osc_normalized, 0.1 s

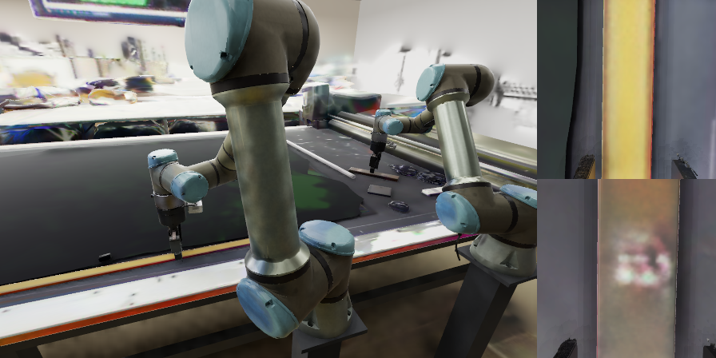R 711 -393 27, 0 0 -100, -63 77 0, 78. L 316 630 21, 0 0 -100, -100 -2 0, 50. Camera -398 555 553, 88 -27 -40, -29 -96 0

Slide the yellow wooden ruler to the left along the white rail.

[0.000, 0.001, -0.028, 0.000, 0.000, 0.000, -0.77, -0.002, 0.000, -0.018, 0.000, 0.000, 0.000, -0.13]
